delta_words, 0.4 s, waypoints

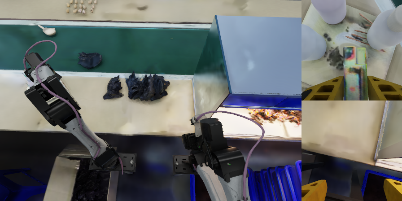R 184 689 179, -11 85 52, 98 0 21, 64. L -524 744 460, -45 85 26, 48 -2 88, 25. Camera 810, 0 90 44, 100 0 0

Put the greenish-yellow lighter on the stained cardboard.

R right 0 open 1 L left 17 down 26 away 6 tipnear 1 ccw 3 close 4
